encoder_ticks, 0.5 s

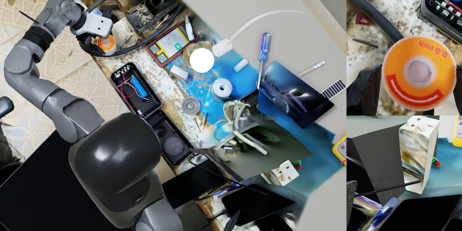R joints 24 -19 -68 -37 30 43 74, 162 -275 181, 88 37 -29, 38 -92 -5, 82. L joints 27 76 24 14 -27 -3 -77, 164 321 80, 25 -50 -83, -85 -52 5, 50. Camera 67 -94 1208, 10 13 -99, 78 -62 0
2317,1834,1276,1623,2392,2534,2885,82,2354,2913,2316,2202,1736,2012,1169,50

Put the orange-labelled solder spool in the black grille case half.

2317,1834,1276,1623,2392,2534,2885,82,2459,2943,2341,1713,1697,2234,1385,9
